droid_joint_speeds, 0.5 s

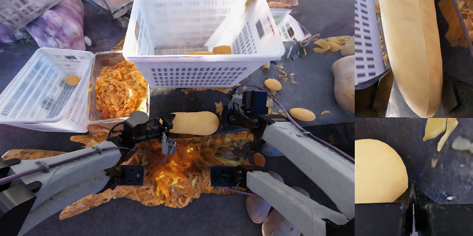R joints 0 74 30 -21 -17 6, 231 -195 24, 40 30 -87, 4 -95 -31, 0. L joints -35 78 11 35 31 76, 226 25 50, 31 -83 -46, -64 18 -75, 71. Camera 74 1 564, 32 0 -95, 1 -100 0

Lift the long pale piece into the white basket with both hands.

[0.05, -0.02, -0.01, 0.02, 0.04, 0.06, 1.00, 0.07, -0.02, 0.01, -0.06, 0.08, 0.06, 0.27]
